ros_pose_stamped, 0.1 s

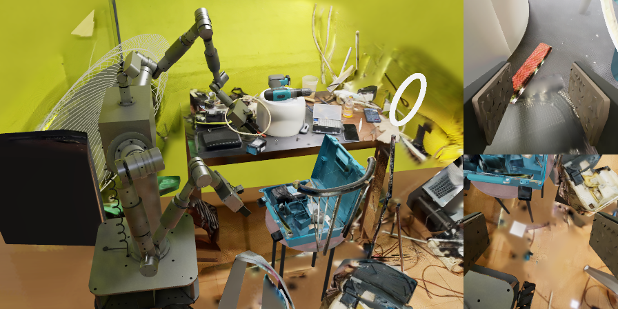R 353 -306 317, 55 16 -82, 27 -96 0, 75. L 524 323 266, 66 -25 -70, -35 -94 1, 42. Camera 142 -1491 1376, 12 82 -56, 99 -14 0
right_pose: {position: {x: 0.3531, y: -0.3064, z: 0.3169}, orientation: {x: -0.945, y: -0.127, z: -0.299, w: 0.042}}
right_gripper: {position: 0.0747}
left_pose: {position: {x: 0.5244, y: 0.3228, z: 0.2659}, orientation: {x: 0.909, y: -0.161, z: 0.377, w: 0.072}}
left_gripper: {position: 0.0415}

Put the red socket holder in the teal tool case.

right_pose: {position: {x: 0.3542, y: -0.3046, z: 0.3188}, orientation: {x: -0.945, y: -0.127, z: -0.300, w: 0.042}}
right_gripper: {position: 0.0733}
left_pose: {position: {x: 0.5232, y: 0.3250, z: 0.2656}, orientation: {x: 0.912, y: -0.165, z: 0.369, w: 0.071}}
left_gripper: {position: 0.0418}
